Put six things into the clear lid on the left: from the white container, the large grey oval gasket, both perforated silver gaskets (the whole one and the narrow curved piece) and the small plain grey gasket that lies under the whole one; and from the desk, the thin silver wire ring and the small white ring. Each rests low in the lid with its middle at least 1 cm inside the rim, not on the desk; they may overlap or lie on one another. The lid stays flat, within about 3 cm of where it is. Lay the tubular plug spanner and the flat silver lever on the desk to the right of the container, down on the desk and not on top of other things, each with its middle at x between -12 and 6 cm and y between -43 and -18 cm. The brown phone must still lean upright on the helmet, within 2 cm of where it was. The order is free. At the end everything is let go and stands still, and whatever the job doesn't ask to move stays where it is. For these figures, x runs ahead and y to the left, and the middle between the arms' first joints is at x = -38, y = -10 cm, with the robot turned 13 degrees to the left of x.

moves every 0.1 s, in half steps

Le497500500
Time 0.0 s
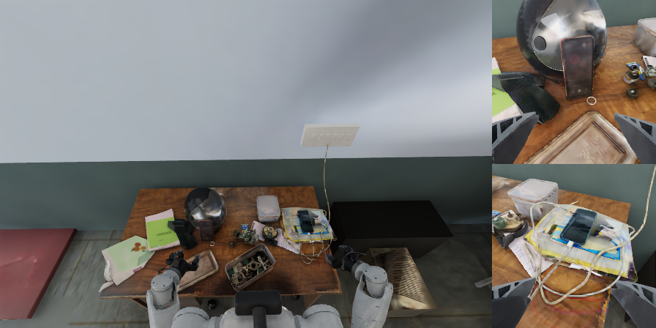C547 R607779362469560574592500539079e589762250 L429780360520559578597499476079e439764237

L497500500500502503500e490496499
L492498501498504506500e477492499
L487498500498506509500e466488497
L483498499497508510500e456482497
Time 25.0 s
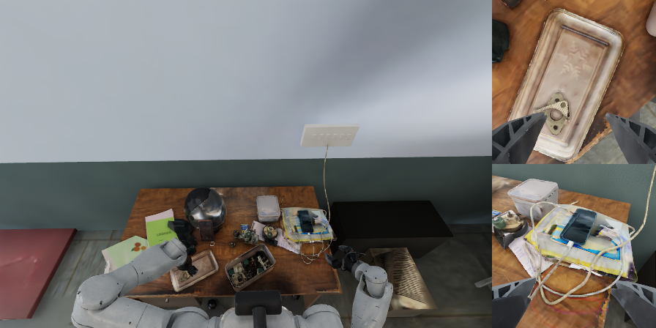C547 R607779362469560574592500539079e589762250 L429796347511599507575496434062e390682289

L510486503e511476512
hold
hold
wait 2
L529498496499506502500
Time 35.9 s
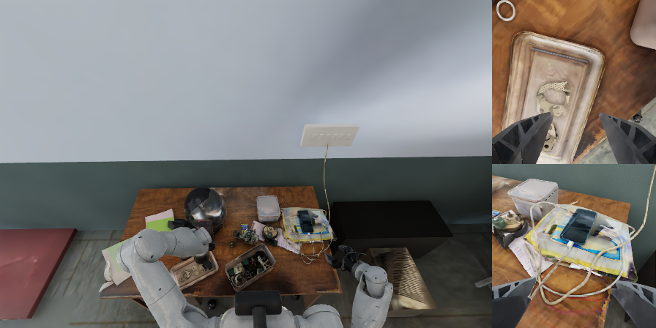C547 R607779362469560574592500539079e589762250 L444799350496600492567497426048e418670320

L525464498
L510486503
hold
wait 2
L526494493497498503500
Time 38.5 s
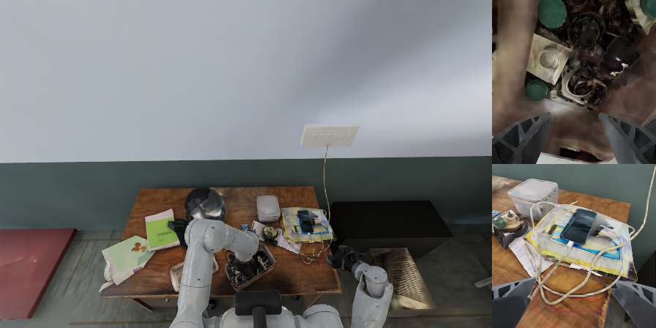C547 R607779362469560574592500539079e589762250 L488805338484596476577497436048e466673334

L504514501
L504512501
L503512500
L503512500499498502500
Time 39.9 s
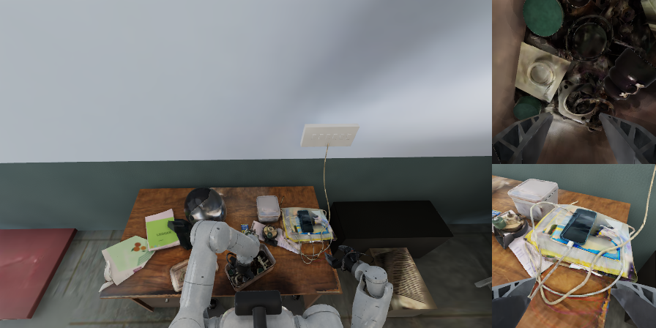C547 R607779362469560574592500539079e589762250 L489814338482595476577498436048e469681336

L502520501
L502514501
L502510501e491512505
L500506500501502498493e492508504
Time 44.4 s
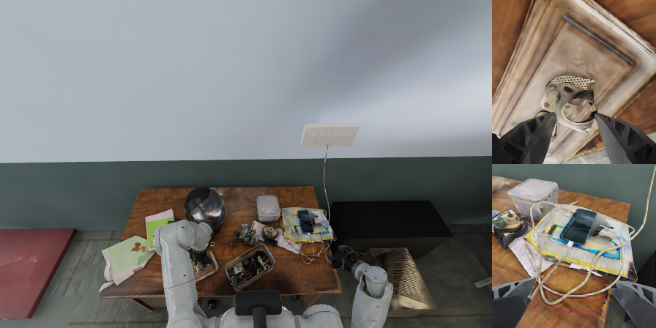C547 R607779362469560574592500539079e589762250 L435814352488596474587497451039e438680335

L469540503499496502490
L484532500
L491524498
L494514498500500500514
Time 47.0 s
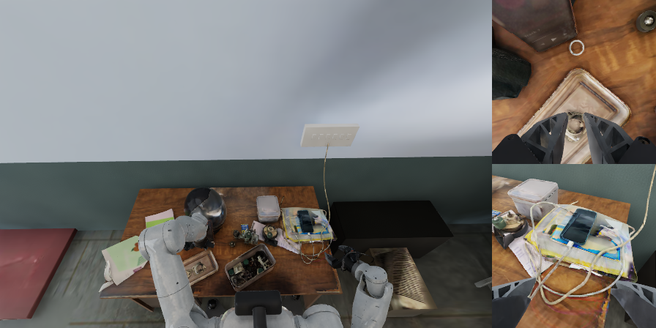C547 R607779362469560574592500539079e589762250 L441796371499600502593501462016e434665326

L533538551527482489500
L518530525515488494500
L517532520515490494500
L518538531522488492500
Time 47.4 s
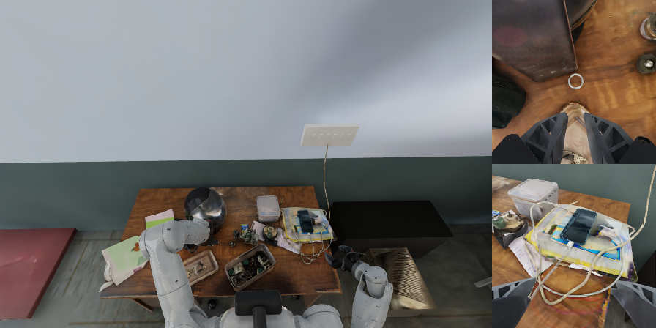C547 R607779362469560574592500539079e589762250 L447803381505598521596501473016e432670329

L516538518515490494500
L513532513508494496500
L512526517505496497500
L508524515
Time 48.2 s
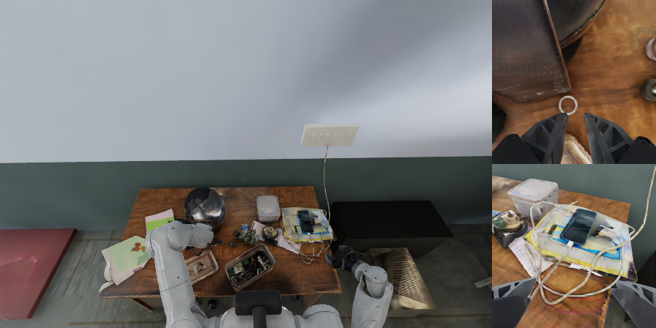C547 R607779362469560574592500539079e589762250 L451811387507596528597500478016e433679333

L503512505
L502510507503498500500
L502510507
L502508504
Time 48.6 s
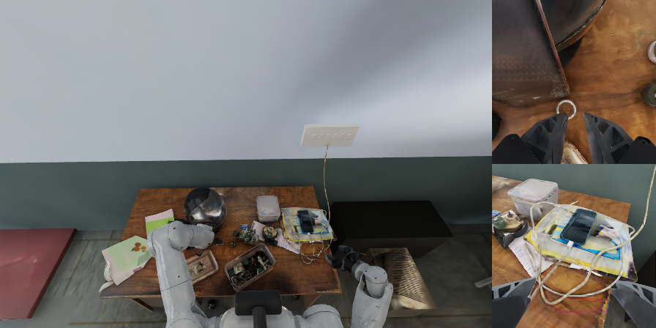C547 R607779362469560574592500539079e589762250 L451813388507595530598500478016e433681333

L500504503
hold
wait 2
L500516500
L500530500
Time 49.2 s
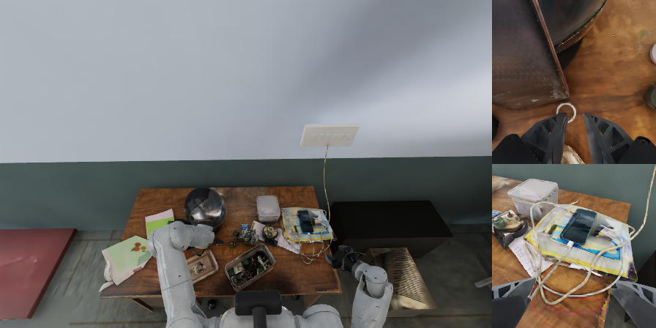C547 R607779362469560574592500539079e589762250 L451815388507595530598500479016e434682334

L500534497
L498530499
L500524500
L501520498
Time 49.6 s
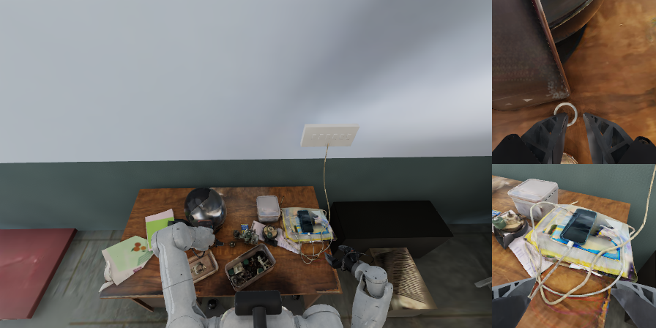C547 R607779362469560574592500539079e589762250 L451821388506595530598500479016e434687336

L503514500
L502510501
L502506501501500498495
L500502500500500500495
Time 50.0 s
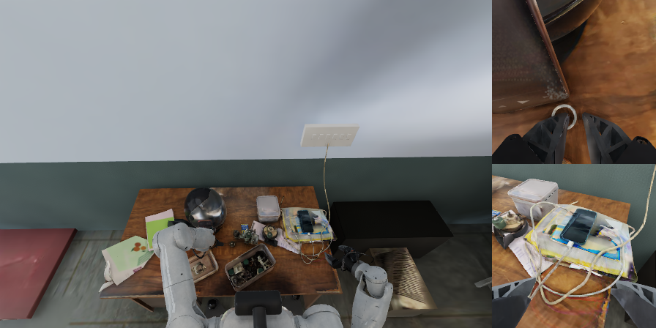C547 R607779362469560574592500539079e589762250 L451822388506595530598500479013e435688336

L500500497500500500493e509498502
L500500497500500500494
L497500497500502500495
hold
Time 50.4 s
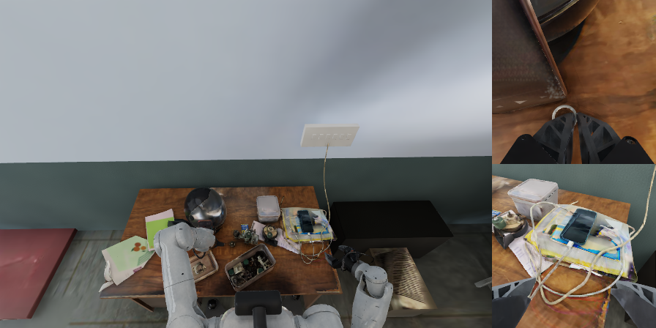C547 R607779362469560574592500539079e589762250 L452822388507595530598500479002e435688336

hold
hold
hold
L497482497
L498462496
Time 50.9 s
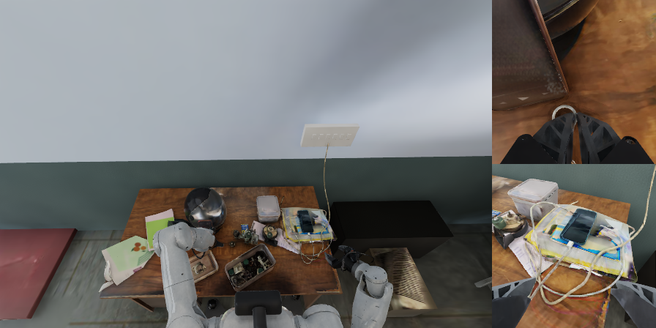C547 R607779362469560574592500539079e589762250 L451822387507595530598500478002e435687336

L499442489
L497434479
L497430463
L494426454
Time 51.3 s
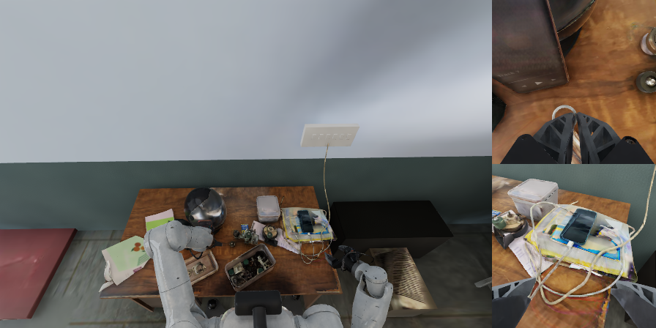C547 R607779362469560574592500539079e589762250 L451808382507595530598500478002e432674331

L494432454
L493440458
L496466476
L501486493
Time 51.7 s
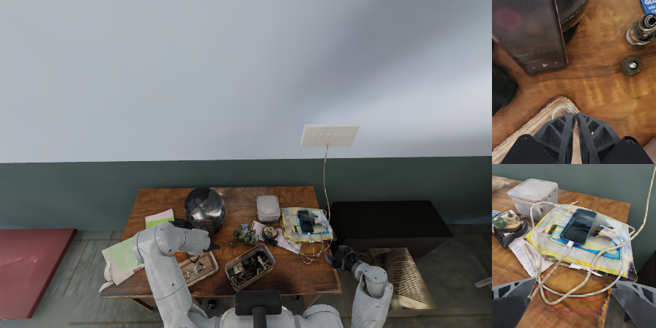C547 R607779362469560574592500539079e589762250 L450799375507595530598499478002e430665324

hold
hold
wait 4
L499502479500514500500
L499506457500530500500
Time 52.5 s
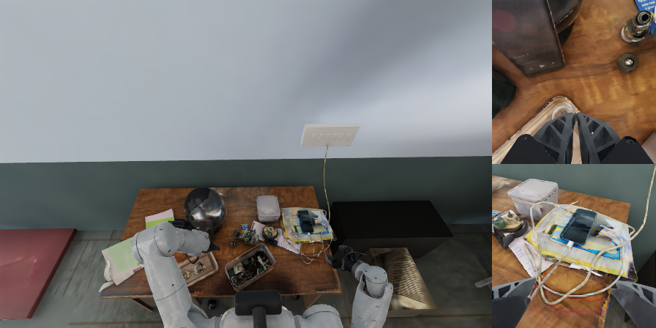C547 R607779362469560574592500539079e589762250 L450798374508595531597500474002e430664324

L495518444499534502500
L494526448499534502500
L496536452497536500500
L494542454497534500500
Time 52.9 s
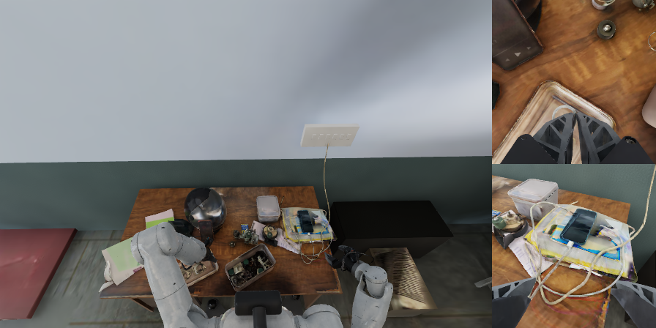C547 R607779362469560574592500539079e589762250 L450804364516595527585501447002e429666325

L495546456497534500500
L496550458497536500500
L494552464497536500500
L493552468499534502500
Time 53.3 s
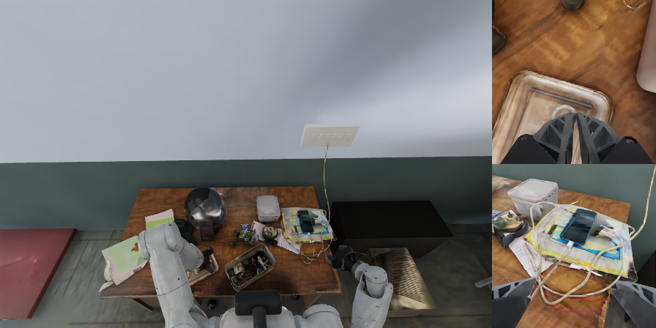C547 R607779362469560574592500539079e589762250 L450813357523595522568500427002e431672329

L494548476499524502500
L494544482499514502500
L495532491e491528508
L497522495e489522504
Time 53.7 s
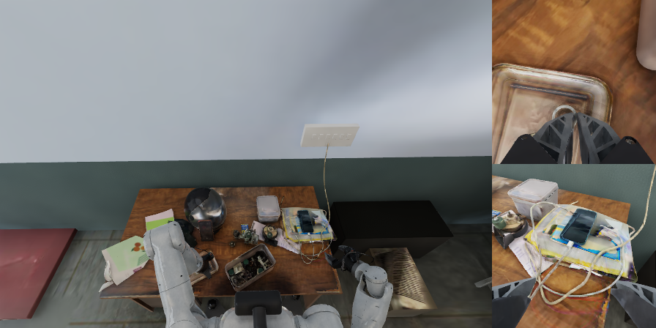C547 R607779362469560574592500539079e589762250 L449820354525595520561500421002e431678332

L498512499497498500517
L498506499497500500517
L498502499500500500511
hold
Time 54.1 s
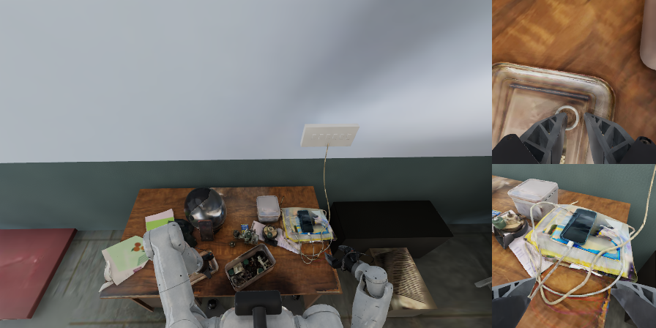C547 R607779362469560574592500539079e589762250 L449820354525595519561500421017e430679332

L500502497
L500502497
L503484497
L506464499
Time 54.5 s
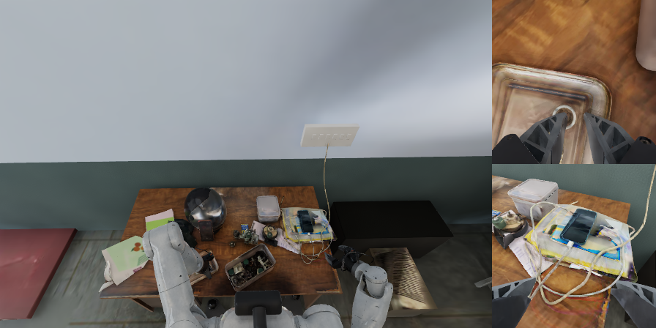C547 R607779362469560574592500539079e589762250 L450820354525595519561500421017e430678331

L515442507499508502500
L525434513500514503500
L537426521502520501500
L546424520502524501500
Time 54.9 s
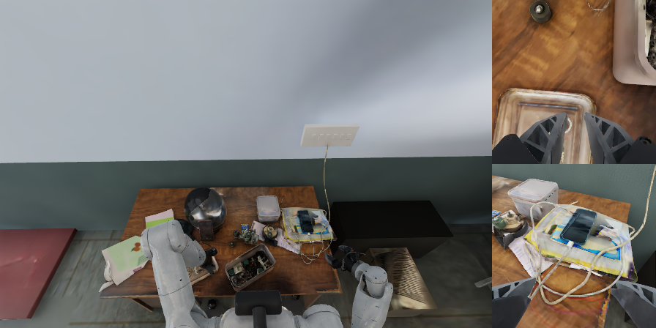C547 R607779362469560574592500539079e589762250 L456806356526595516552500415017e435666327

L545428521502524501500
L541436519502522501500
L523462514502512501500
L508486506
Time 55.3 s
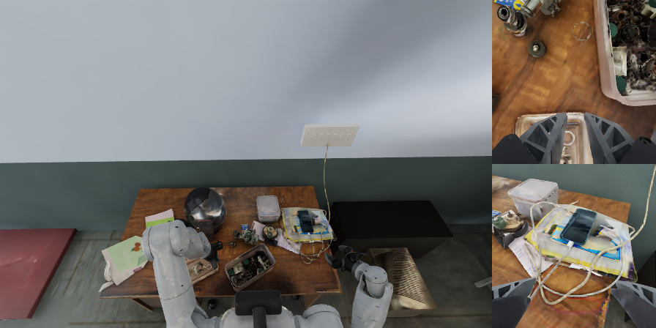C547 R607779362469560574592500539079e589762250 L462796359527595513542501409017e439658323

hold
hold
L510500503500516503500
L522500508500534503500
L528500513502540501500
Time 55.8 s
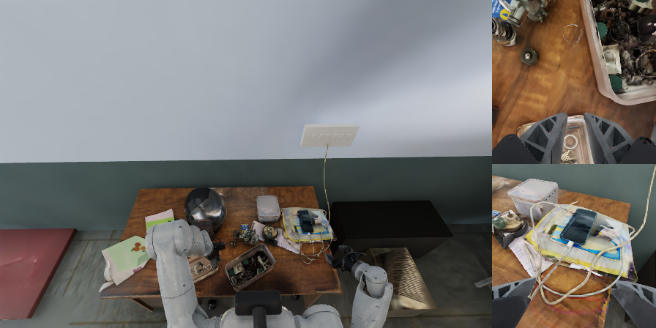C547 R607779362469560574592500539079e589762250 L465796359527596509527501404017e442659324

L525502513502538501500
L527506512502538501500
L528508513502540501500
L527510512499540502500
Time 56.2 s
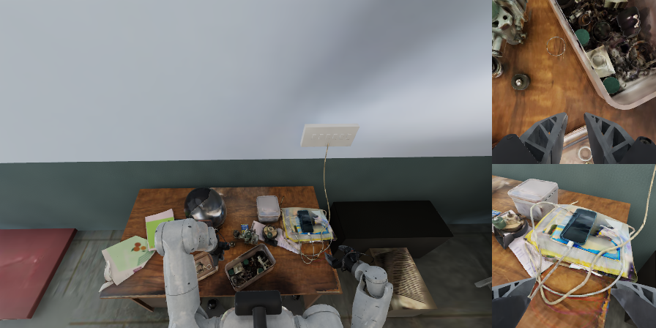C547 R607779362469560574592500539079e589762250 L470797361528596502499502400017e448661327

L527510512499538502500
L525510513502538501500
L527512512502538501500
L525514510502538501500
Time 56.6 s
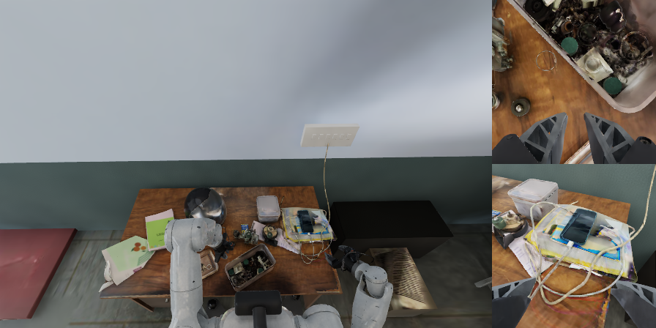C547 R607779362469560574592500539079e589762250 L475799363526597495472502404017e453665330

L525514510502540501500e516524516
L524516509499540502500e514526514
L528516510500538500500
L525518510502538501500
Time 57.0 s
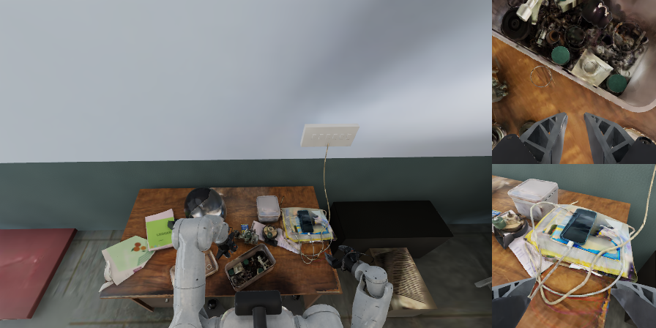C547 R607779362469560574592500539079e589762250 L479801365522597488445502416017e457669333

L524518509500540503500
L524518509499540502500
L524518509500538500500
L521520509502538501500
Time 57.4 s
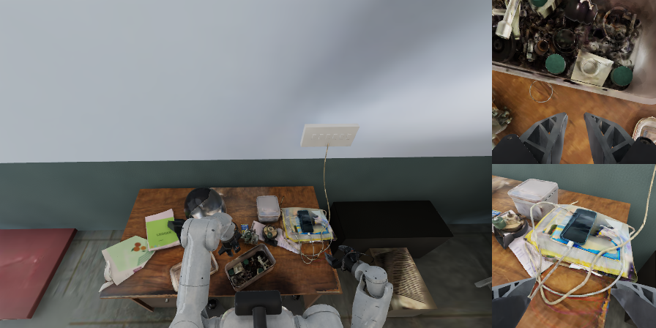C547 R607779362469560574592500539079e589762250 L483805367516597483424501435017e462675335

L524520509502538501500
L524520509500540500500
L524520509499540502500
L524520509502524501500
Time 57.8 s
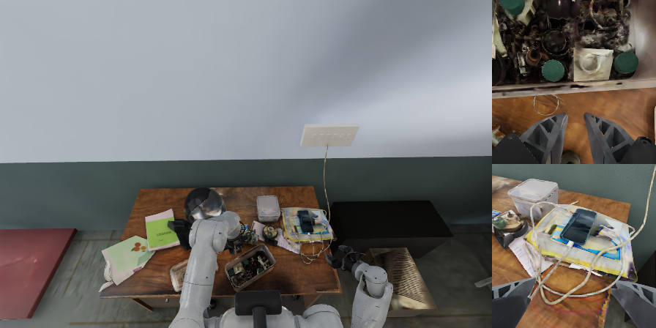C547 R607779362469560574592500539079e589762250 L487808368510597479409500458017e467680337

L524520509500510500500e501526508
L518518507500506500500e494524508
L516514506
L513512503500504500500
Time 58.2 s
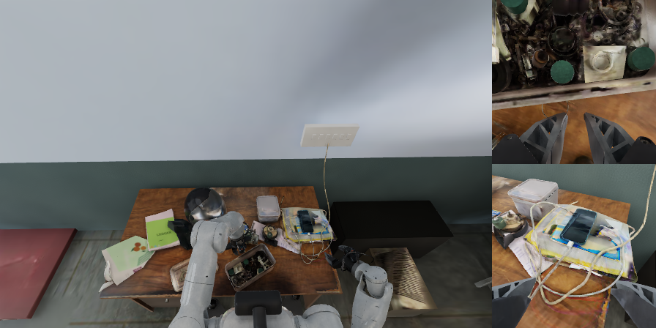C547 R607779362469560574592500539079e589762250 L490811370508597479408500462017e468684338

L509510505
L510510503500504500500
L509508502
L510510501498504499500
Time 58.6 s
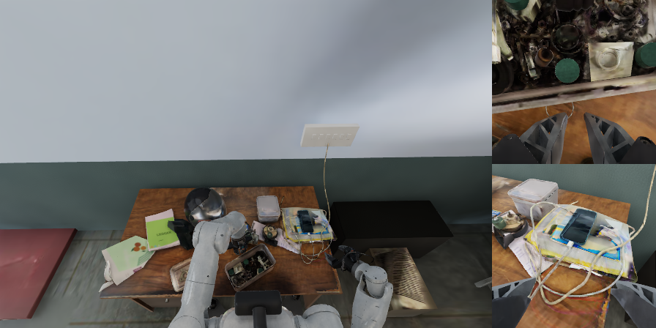C547 R607779362469560574592500539079e589762250 L492813371508598479407500464017e469686338

L507506501
L503504500
Le490502502
hold
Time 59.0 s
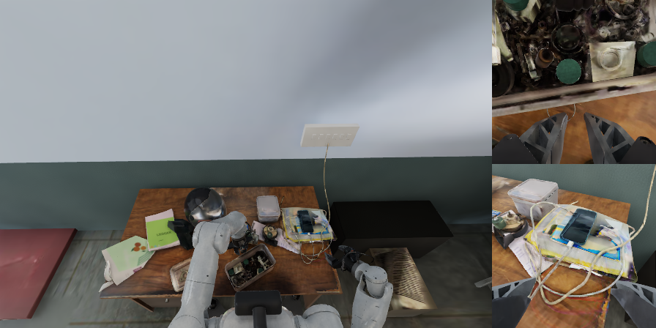C547 R607779362469560574592500539079e589762250 L492813370508597479406500465017e468688338

hold
hold
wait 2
L500512500
L500524500
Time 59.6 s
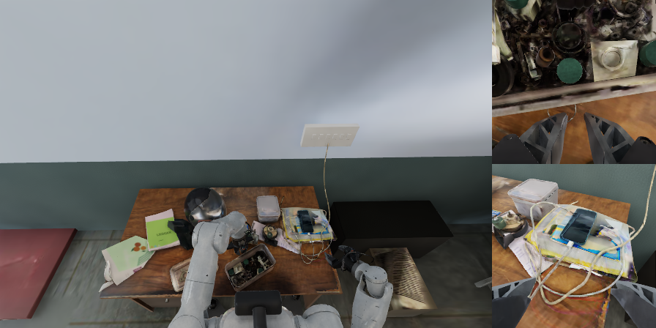C547 R607779362469560574592500539079e589762250 L493814371508597479406500465017e468688338

L500530497
L500528497
L498522499
L500520500
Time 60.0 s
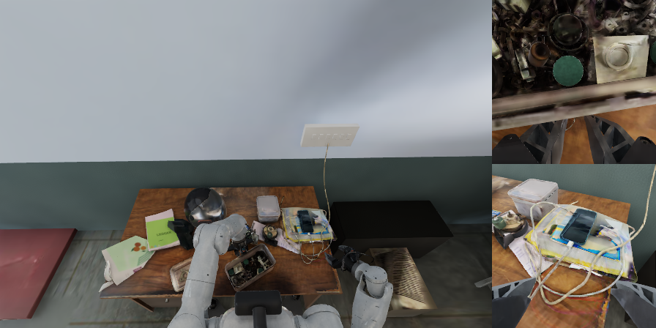C547 R607779362469560574592500539079e589762250 L493820370508597478407500465017e468693339

L500516500
L500514500
L499510502
L500508500
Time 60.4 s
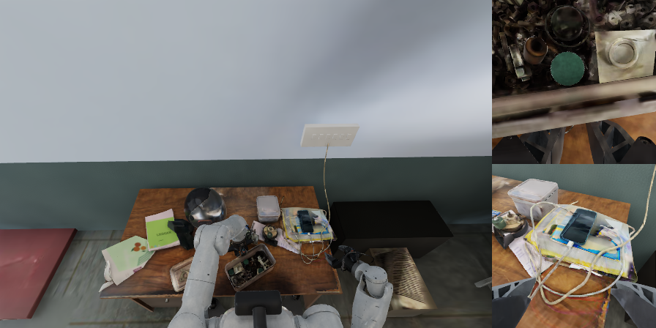C547 R607779362469560574592500539079e589762250 L493822370508597478407500464017e468695339

L500504500500500500495
L500502500502500501495
L500502500500500500493
L500502500500500500494
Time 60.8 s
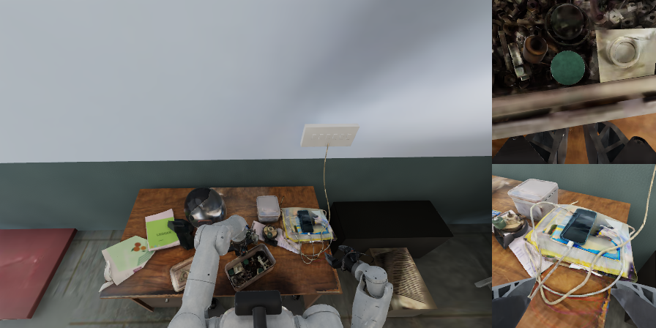C547 R607779362469560574592500539079e589762250 L493822370508597479407500464011e468695339

L501502498500500500495
L500502497500500500495
hold
hold
